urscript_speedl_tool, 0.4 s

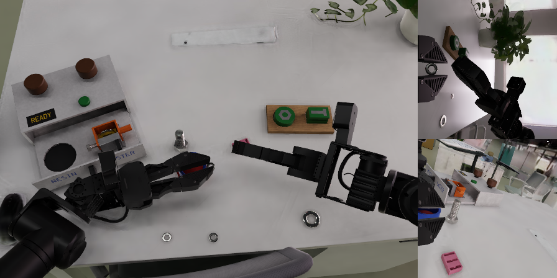R 67 668 332, -81 39 43, 52 81 25, 15. L -7 679 296, 94 8 33, 33 0 -94, 18. Camera 767, 0 88 47, 100 0 0

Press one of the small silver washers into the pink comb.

speedl(in_tool([-0.019, -0.025, 0.007, 0.03, 0.06, 0.16]), a=5) # right
rq_move(221) # right
speedl(in_tool([0.000, 0.000, 0.000, 0.00, 0.00, 0.00]), a=5) # left
rq_move(255) # left
